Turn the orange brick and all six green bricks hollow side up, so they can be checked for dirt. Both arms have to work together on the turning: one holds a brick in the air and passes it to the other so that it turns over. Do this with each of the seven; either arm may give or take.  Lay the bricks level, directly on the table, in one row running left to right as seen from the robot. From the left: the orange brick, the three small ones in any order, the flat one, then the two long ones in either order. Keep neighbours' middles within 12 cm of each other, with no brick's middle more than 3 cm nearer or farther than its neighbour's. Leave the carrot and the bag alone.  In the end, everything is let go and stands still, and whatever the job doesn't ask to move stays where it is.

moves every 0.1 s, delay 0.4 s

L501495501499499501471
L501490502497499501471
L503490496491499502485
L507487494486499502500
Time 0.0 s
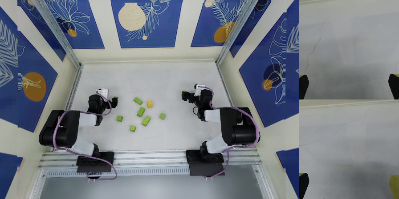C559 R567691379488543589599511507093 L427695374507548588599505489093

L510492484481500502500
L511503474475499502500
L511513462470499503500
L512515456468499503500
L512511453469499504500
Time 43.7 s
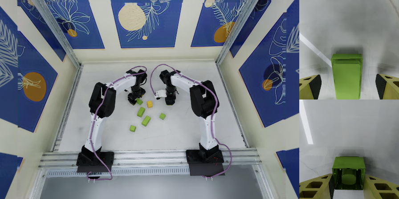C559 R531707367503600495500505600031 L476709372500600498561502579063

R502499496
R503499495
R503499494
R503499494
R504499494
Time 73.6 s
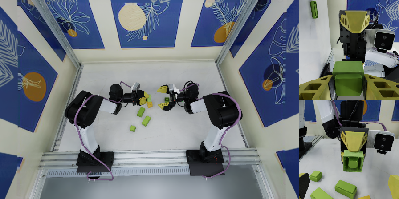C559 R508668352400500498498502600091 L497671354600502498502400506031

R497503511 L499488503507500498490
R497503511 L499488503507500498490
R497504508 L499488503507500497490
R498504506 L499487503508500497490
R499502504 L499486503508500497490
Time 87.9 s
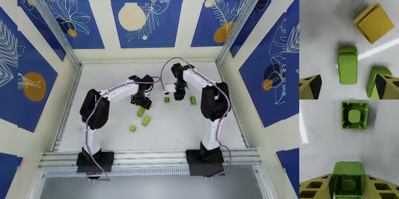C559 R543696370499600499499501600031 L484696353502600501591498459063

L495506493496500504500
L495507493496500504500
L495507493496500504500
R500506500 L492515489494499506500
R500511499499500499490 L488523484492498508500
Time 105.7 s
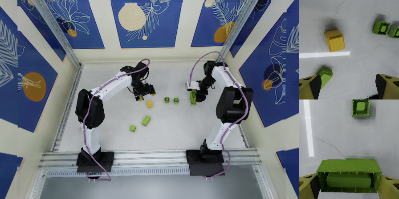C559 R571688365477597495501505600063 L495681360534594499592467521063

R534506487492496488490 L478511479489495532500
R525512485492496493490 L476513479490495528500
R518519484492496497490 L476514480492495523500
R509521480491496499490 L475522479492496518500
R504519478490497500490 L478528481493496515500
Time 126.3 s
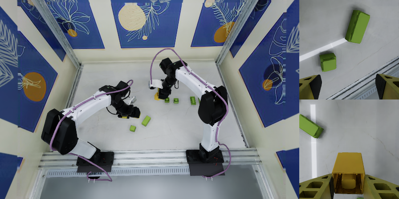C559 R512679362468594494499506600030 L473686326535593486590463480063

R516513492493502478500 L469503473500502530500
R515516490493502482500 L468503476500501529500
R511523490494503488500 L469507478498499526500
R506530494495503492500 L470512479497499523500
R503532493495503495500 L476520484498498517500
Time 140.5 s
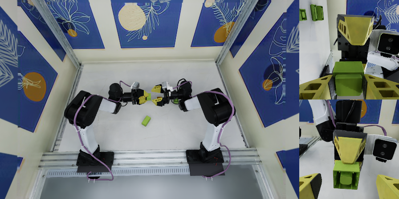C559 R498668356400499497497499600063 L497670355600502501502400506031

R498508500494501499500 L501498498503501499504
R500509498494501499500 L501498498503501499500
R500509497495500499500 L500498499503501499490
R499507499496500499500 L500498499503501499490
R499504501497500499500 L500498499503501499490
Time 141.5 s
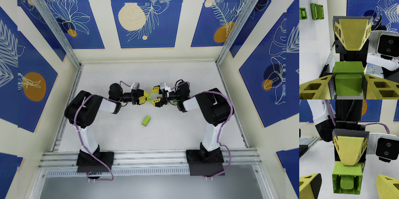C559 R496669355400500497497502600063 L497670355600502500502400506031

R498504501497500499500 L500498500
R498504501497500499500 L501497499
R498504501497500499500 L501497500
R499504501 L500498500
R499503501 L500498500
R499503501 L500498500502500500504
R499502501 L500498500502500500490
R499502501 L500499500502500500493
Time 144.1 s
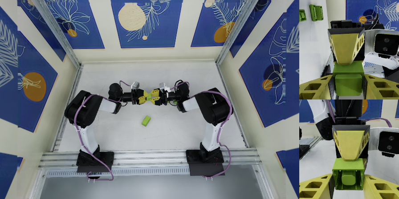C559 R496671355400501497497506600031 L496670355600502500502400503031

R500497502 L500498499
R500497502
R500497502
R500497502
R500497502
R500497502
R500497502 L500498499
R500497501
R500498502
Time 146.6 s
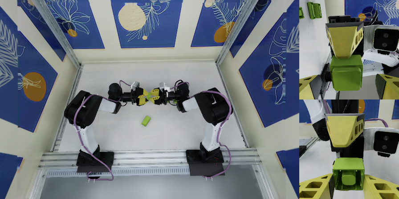C559 R496670356400500499499505600031 L496669354600501497501400502063

R520490493501496487490 L482495508502499512500
R523485493503496482490 L473502506502501518500
R523495490500495477490 L475516500500502524500
R525512485495495472490 L480532492496504528500
R532527482490496467490 L485544483493505532500
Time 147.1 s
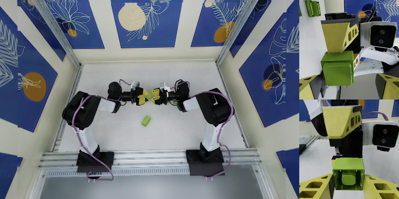C559 R498669357400505501501504600031 L495664354600503496503400497063

R540530482489497464490 L488544477495505536500
R548527480491497463490 L489543474497506538500
R553526478491496463490 L490544469498507539500
R555528475489495463490 L491545465497508539500
R553531473487494465490 L490546465496508537500
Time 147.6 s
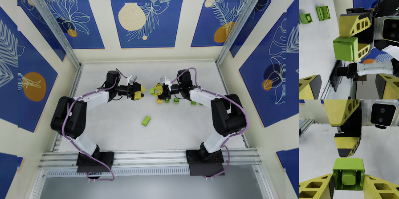C559 R504667361404528502501498600031 L491663357597523494522403489063

R548534472485494468490 L489541470497507536500
R546533473484495470490 L488537474499506535500
R546527476486496471490 L487535475500506535500
R546522479487496472490 L486535476500506536500
R546520480487496472490 L484533478501506536500
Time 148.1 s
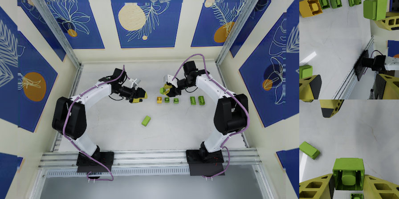C559 R521672364425566504501496600031 L491671349582557488554418480063

R546520480487496472490 L483532479501506536500
R546520480487496472490 L481534480501506537500
R546519480487497472490 L479535480500506538500
R547518481487497472490 L478537481500506538500
R548517481487497472490 L476537481500506539500
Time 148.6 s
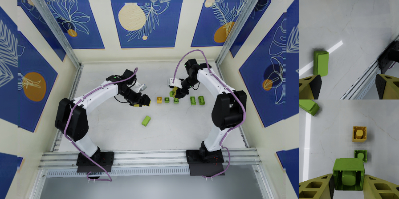C559 R537679364454589500500500600031 L492676342559580488574441468063

R545515481487497474490 L474534482501505539500
R542513480487497475490 L474531483502505540500
R535513479487497481490 L473528485502504538500
R530515478486497485490 L472526487502503537500
R522522478487498491490 L470527488501501533500
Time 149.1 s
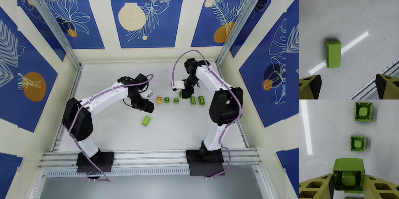C559 R552684366487599497499503600031 L492681336529595490584470455063

R516529479488498495490 L470528490501500529500
R511531477488498498490 L472535492500499523500
R507530478489498500490 L475543494499499519500
R504522480490498500490 L475546493498498517500
R503514482491499501490 L478544494498498515500
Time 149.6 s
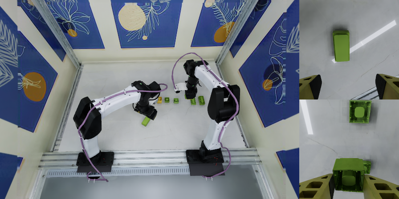C559 R561689366505600494500506600031 L492686331504600495585494448063

R501510488494499502490 L481533496499499513500
R499510492496500503490 L482525497500499513500
R497510495497500503490 L487518499500499510500
R496510496497500503490 L490516501501500508500
R496509495497500503490 L492514501501500507500
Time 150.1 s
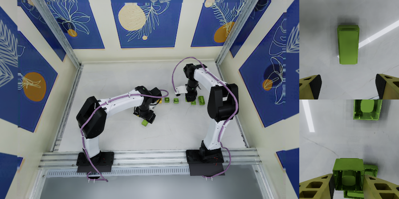C559 R562694366506600493499507600031 L489695330498600494585499448063

R496509494496500503490 L493513501501500506500
R496509493496500503490 L493512501500500506500
R496509492495500504490 L493510501500500506500
R495509493495501504490 L493509501500500505500
R495509493495501504490 L494508502501501505500
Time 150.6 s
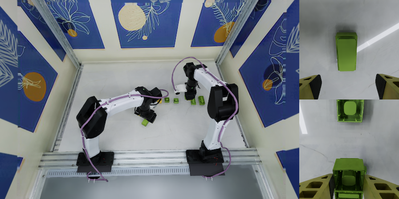C559 R561695370504600501499499600031 L491695332501600497585497448063

R494509491495501504490 L494508502501501505500
R495508490494501504490 L492508500500501506500
R496508488494501504490 L491508499500500506500
R496508486493501504490 L490508498499500507500
R496508486493501504490 L490508498499500507500
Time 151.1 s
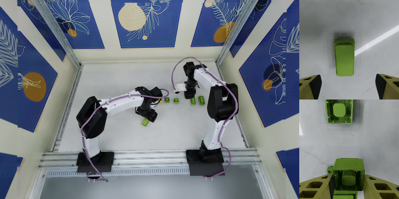C559 R560695373504600504499496600031 L493695333504600499585496448063

R496508485492501503490 L489508498499500507500
R496508484492501503490 L490508498499500507500
R496508484492501503490 L490508498499500507500
R497508484492501503490 L490508498499500507500
R497508484492501503490 L490508498499500507500
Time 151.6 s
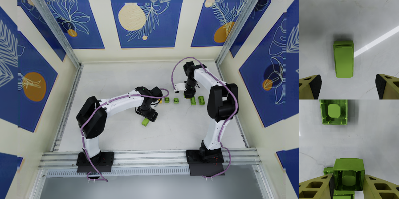C559 R560695374504600506499494600031 L493695333504600500585496448063

R497508484492501503490 L490508498499500507500
R497508484492501503490 L490508498499500507500
R497508485492501503490 L490508498499500506500
R497508485492501503490 L491508498499500506500
R498507485493500503490 L492507498499500505500
R498505486493500502490 L492506497499500505500
R498505486493500502490 L492506497498500505500
R499505486494500502490 L493506497498500505500
R499504486494500502490 L493506497499500505500
R499504486494500501490 L494505498499500504500
R499504486494500501490 L494504498499500504500
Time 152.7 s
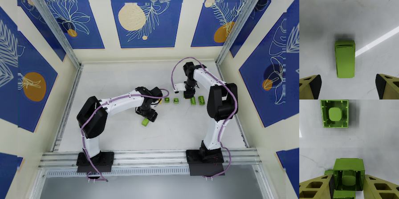C559 R559696373502600504500496600031 L492695333503600500585497448063

R499504486494500501490 L494504498499500504500
R500504486494500501490 L494504498499500504500
R500504486494500501490 L494504498499500504500
R500504486494500501490 L494504498499500504500
R499504486494500501490 L495504498499500503500
R500504486494500501490 L497502499
R500503488495500501490 L498501499
R500503490496500501490
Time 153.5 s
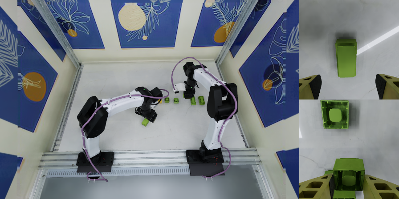C559 R559696373502600504500496600031 L491696333501600499585499448063

R500502491496500501490
R500502492496500500490
R500501492496500500490
R501501492496500500490
R501501493497500500490
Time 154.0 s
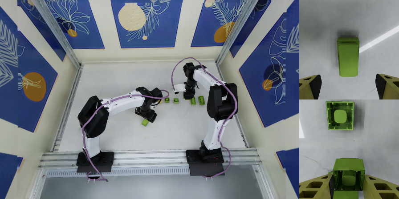C559 R559697372501600502500498600031 L491697333500600498585499448063

R500501493497500500490
R500501494497500500490
R500501494497500500490
R501501494497500500490
R501501494497500500490
R500501494497500500490
R500501494497500500490
R500507493497500500490 L497510498499501502500
R500513491496500501490 L495520495497501503500
R498521489495500502490 L495528495498501503500
R496525491496500503490 L497532496
R495520497498500503490 L502523501
R496517501 L507519504502502497500
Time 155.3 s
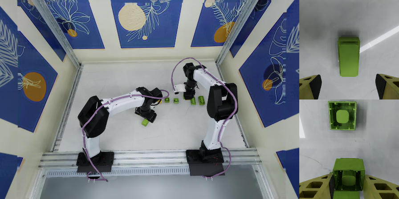C559 R559697370501600500500500600031 L490698332498600497585500448063

R496515504502500503490 L508517505503502496500
R497514503 L506516504502501497500
R497513503 L505514503502501498500
R498511504 L506511504502501497500
R499507505501500500490 L506506504503501497500
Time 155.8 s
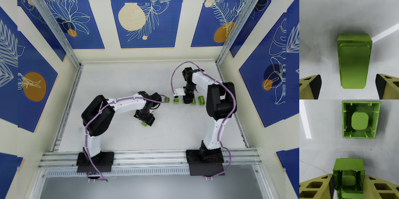C559 R559704367500600495500505600031 L488706331494600495585502447063

R501504505 L507502504503501496500
R502502505502500499490 L508498505503501496500
R503501506 L509496506503501495500
R503501507502500498490 L509495506503501495500
R503501507 L509495506503501495500
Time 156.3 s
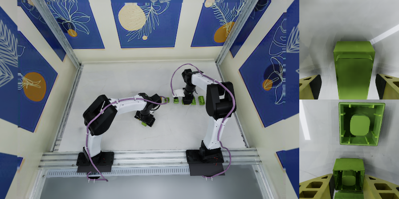C559 R558707367499600496500504600031 L488709331495600495585502447063

R503501507 L509495506503501495500
R503501507 L509495506503501495500
R503501507 L509495506503501495500
R503501506 L508495505503501496500
R502501505 L506495504502500497500
R502500504 L504495502502500497500
R502501504 L504495502
R502501504 L503495501
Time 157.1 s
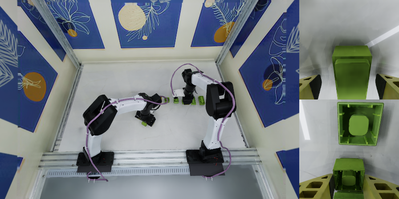C559 R558707368499600496500504600031 L490709332497600497585501447063

R502500503 L502495501
R502500503 L502495500
R502500503 L501495500
R502501503 L501495500
R502501503 L501495500
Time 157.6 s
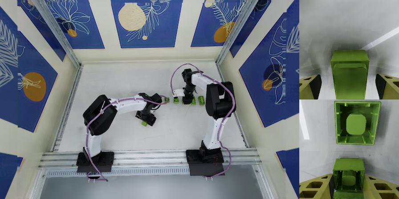C559 R559707368500600496500504600031 L490709332498600498585501447063

R501501503 L501495500
R501501503 L501495500
R501500503 L501495500
R501500503 L501496500
R501500503 L500498499
R501501503
R501500503 L499501498
R501500502 L499501498
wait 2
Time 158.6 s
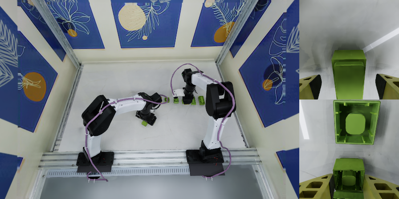C559 R559707368500600497500503600030 L491708333499600499585500447063

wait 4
R501500501501500500540 L501500500500500500461
R500500501500500500540 L500500500500500500461
R500500500500500500540 L500500500500500500479
R500499498499500500523 L500500500500500500493
R499498499500500500514 L501500500500500500493
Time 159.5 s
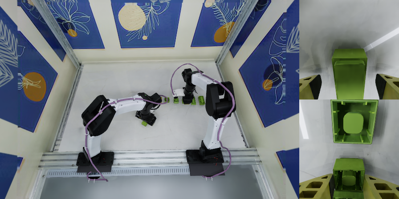C559 R559707369500600497500503600038 L490708333499600499585500447054

R499497498 L501500500500500500493
R499497498
R499497498
R499497498
R499497498
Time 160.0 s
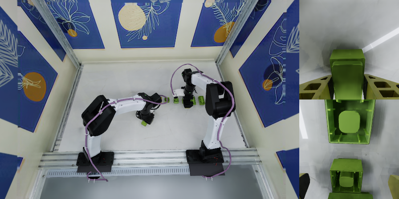C559 R559708369501600498500502600091 L490708333499600499585500447031

R499497498
R498488499500500505500
R497479501501500509500
R497469501502499516500 L501495500499499496490
R494462497501498523500 L502491500498499492490
R489457492501497527500 L503480502497497485490
R483454491502496530500 L504470503495495479490
R474456489502495531500 L504465507494494476490
R468460487502494532500 L505465509493494475490
R462462485502494533500 L507471509493495474490
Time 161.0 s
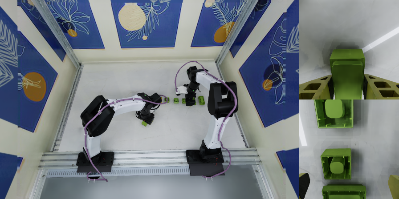C559 R562703372487599500504501600091 L491706332504600498584496447031

R458462483502495534500 L508477509492495474490
R454461480502495534500 L509480511492495473490
R451462477502496534500 L511480514493496472490
R450462477502496534500 L512479515494496471490
R449460480503496535500 L512477516494496471490
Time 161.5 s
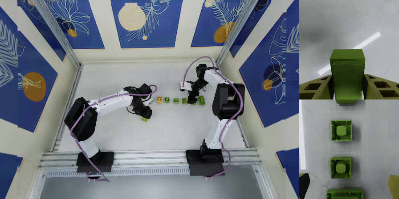C559 R555695372456590502502499600091 L491693335532595494584469457031

R449458484505497535500 L512475516494496470490
R448457484505497535500 L512474517495496470490
R448455483505497536500 L511473516495495470490
R449453484505497536500 L510471516494495469490
R451452483505497536500 L509469517494495469490
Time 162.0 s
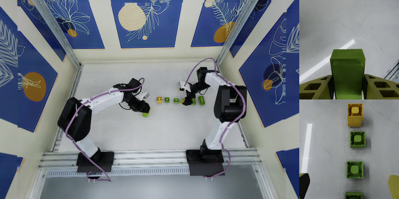C559 R542689366429570500501501600091 L493688341558581490575442467031

R452451483505497536500 L509468517495495469490
R458451482505497536500 L508467517495496469490
R463451483505496537500 L507467516495496469490
R470452485507495534500 L506464517496497468490
R475452485508493532500 L504464516496497469490
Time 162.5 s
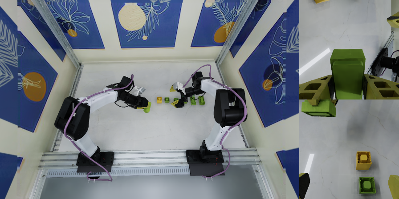C559 R526682360409543501501500600091 L494682346580559491556420479031

R476453483510492527500 L503465514497497469490
R476457479510491524500 L502467512497498470490
R474466478508492519500 L500471510498499473490
R474473479506493515500 L499476509499499477490
R476474481507495512500 L497480506501499481490
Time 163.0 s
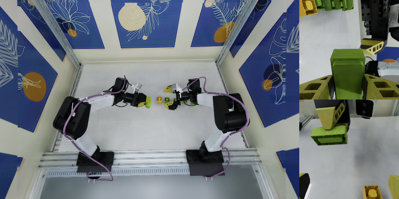C559 R517676359401515506506501600091 L496675350595530495529405491031

R482475487507498508500 L496482504502500485490
R489479494507501505500 L495485503503500488490
R494487496505501503500 L495490503502500492490
R496490495504501503500 L494497502502500495490
R497494495501500501500 L495504503499500498490
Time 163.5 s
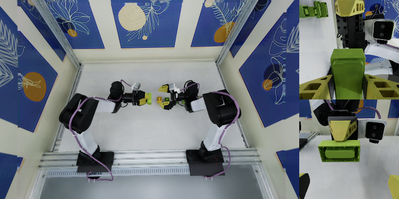C559 R508670356400500500500498600091 L498669352600505498505400498031

R498499495499499500500 L495511504496499500490
R498503495496498499500 L496516506493498502490
R498505496494498498500 L497518506492498502490
R498505495494498498500 L497517506493498502490
R498503495496498499500 L497516506494498502490
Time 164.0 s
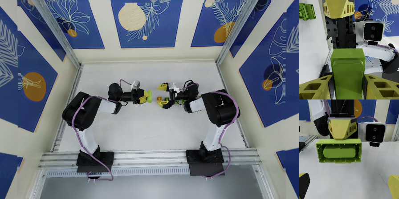C559 R508668356400498502502497600091 L498665352600499497499400496031

R498500495 L497515505494499502490
R498498495 L497514505495499502490
R498498495 L496513505496499501490
R498498495 L496513505496499501490
R498498495 L497512505497498501490
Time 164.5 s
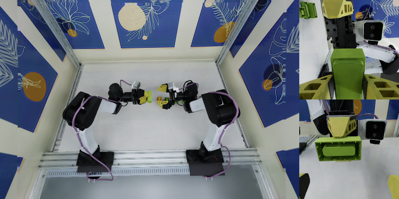C559 R508670356400500502502502600091 L498666352600500497500400499031

R498498495 L497512506497498501490
R498498496 L496512506497498501490
R498498496 L496512505497499501490
R499498497 L497512505497499501490
R499498497 L497512505497499501490
R499498497 L496512506497498501490
R499498497 L497512506497498501490
R499498497 L497512506497498501490
R499498497 L497512505497498501490
R499498497 L496512505497499501490
R499498497 L496512505497499501490
R499498498 L496512505497499501490
R500498498 L497512505497498501490
R500498499 L497512506497498501490
R500498499 L496512506497498501490
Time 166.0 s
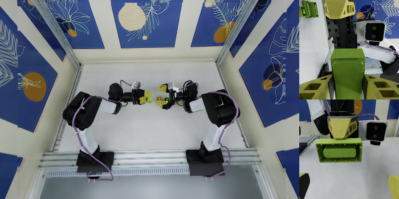C559 R507670356400500501501503600091 L498666352600500497500400500031

R500498499 L496512505497499501490
L497512505497499501490
R501498499 L496512505497499501490
R501498499 L497512505497498501490
L497512506497498501490
L496512506497498501490
L497512505497499501490
R499495496502501500500 L498505502499499500490
R497492492 L500498500501500500490
R490490490503501499500
R484491491503502499500 L498498501
R481498498503503499500 L497498502
R482504506502505499500 L498497502
R485506511501505499500 L498497502
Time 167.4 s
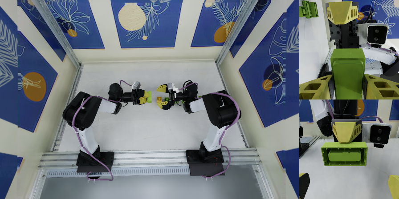C559 R506667353400500499499502600091 L498666352600500497501400501031

R489505514502506499500 L498497502
R490506516502505499500 L497497502
R490508516502505499500 L497497502
R490509515502504499500 L498497502
R494507511501504500500 L498497502
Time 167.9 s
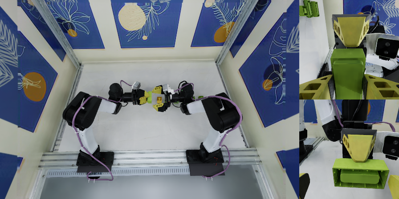C559 R499665350400500497497501600091 L498667352600501497501400502031

R498505508501503500500 L498497502
R501504506502503501500 L498497502
R501504507502503501500 L498497502
R501504507502503501500 L498497502
R501504506502503501500 L498497502
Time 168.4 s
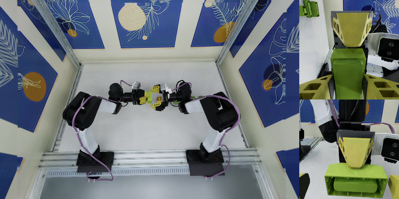C559 R497666351400501498498501600091 L498667352600501497501400502031

R501504506502503501500 L499498501
R501504506501503500500
R501505506501503500500
R501505507501503500500
R501505506501503500500
R501505506501503500500
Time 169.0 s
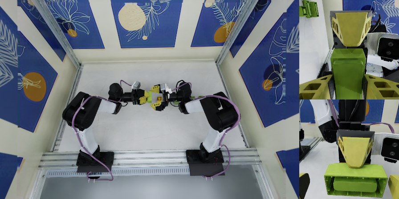C559 R497665351400500498498501600091 L498666352600501497501400500031

R501505507501503500500
R501505507501503500500
R501505506501503500500
R501505506501503500500
R501505506501503500464
R501505507501503500464
R501505506501503500482
R500505504501501500492 L499499503
R500505504501501500492 L499499503
R500505504501501500492 L499499503
R500505503 L499499503
